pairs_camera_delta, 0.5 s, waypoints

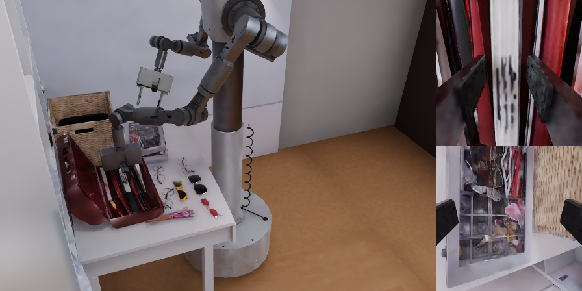R -349 -200 2236, -28 95 11, -89 -22 -40, 94. L -410 155 1974, 0 83 56, -93 21 -31, 35. Base. Camera 1303, 0 -83 -56

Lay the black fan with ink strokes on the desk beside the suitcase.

R: position x=+0 y=+0 z=+0 | L: position x=+0 y=+7 z=+5 rotation rx=+0.0 ry=+0.1 rz=+0.0 grip=-1 | base forward=+0 left=+0 turn_left=+0.0
